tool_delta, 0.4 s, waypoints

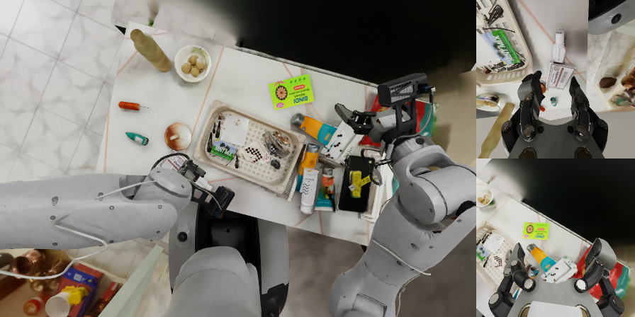R 274 530 104, -26 58 77, 95 1 31, 121. L -133 633 -96, 0 100 1, -51 1 -86, 50. Camera 705, 0 100 -7, 100 0 0

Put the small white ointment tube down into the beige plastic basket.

L533504534499501503501
